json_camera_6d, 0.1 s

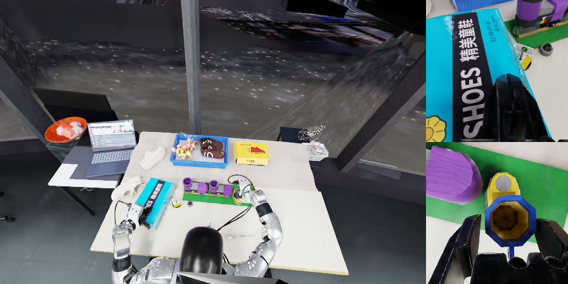R 148 282 1011, -11 20 97, 99 -10 13, 50. L -299 320 897, 42 -28 86, 87 38 -31, 0. Camera 1019, 3 -67 -74
{"right": {"position": [0.148, 0.282, 1.011], "rotation": [-0.127, -0.975, 0.183, 0.985, -0.103, 0.135], "gripper": 0.050}, "left": {"position": [-0.299, 0.320, 0.897], "rotation": [0.239, -0.883, -0.405, 0.873, 0.378, -0.308], "gripper": 0.000}}

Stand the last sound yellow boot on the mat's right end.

{"right": {"position": [0.150, 0.275, 0.994], "rotation": [-0.130, -0.974, 0.187, 0.985, -0.107, 0.132], "gripper": 0.049}, "left": {"position": [-0.299, 0.319, 0.897], "rotation": [0.239, -0.882, -0.405, 0.873, 0.378, -0.308], "gripper": 0.000}}
